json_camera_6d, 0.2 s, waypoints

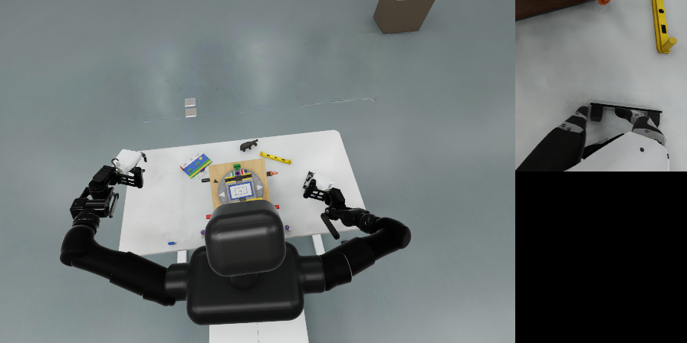R 231 62 1254, -53 17 83, 29 -88 37, 31, tips -3 140 200, -2 174 211, -20 118 166, -41 123 160, -62 131 156. L -485 -25 1143, 24 20 95, 13 -98 18, 31, tips 13 116 202, 14 168 216, 27 115 170, 49 119 164, 70 124 158. Camera 1151, -1 -49 -87
{"right": {"position": [0.231, 0.062, 1.254], "rotation": [-0.795, -0.442, -0.416, 0.294, -0.880, 0.373], "gripper": 0.031, "thumb": [-0.003, 0.140, 0.200], "index": [-0.002, 0.174, 0.211], "middle": [-0.020, 0.118, 0.166], "ring": [-0.041, 0.123, 0.160], "little": [-0.062, 0.131, 0.156]}, "left": {"position": [-0.485, -0.025, 1.143], "rotation": [-0.963, -0.077, 0.259, 0.125, -0.976, 0.176], "gripper": 0.031, "thumb": [0.013, 0.116, 0.202], "index": [0.014, 0.168, 0.216], "middle": [0.027, 0.115, 0.170], "ring": [0.049, 0.119, 0.164], "little": [0.070, 0.124, 0.158]}}

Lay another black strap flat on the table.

{"right": {"position": [0.236, 0.066, 1.256], "rotation": [-0.791, -0.452, -0.413, 0.294, -0.872, 0.391], "gripper": 0.020, "thumb": [-0.003, 0.143, 0.198], "index": [-0.003, 0.169, 0.211], "middle": [-0.019, 0.118, 0.166], "ring": [-0.041, 0.123, 0.160], "little": [-0.062, 0.131, 0.156]}, "left": {"position": [-0.485, -0.025, 1.143], "rotation": [-0.963, -0.077, 0.259, 0.125, -0.976, 0.176], "gripper": 0.030, "thumb": [0.013, 0.116, 0.202], "index": [0.014, 0.169, 0.216], "middle": [0.027, 0.115, 0.170], "ring": [0.049, 0.119, 0.164], "little": [0.070, 0.124, 0.158]}}
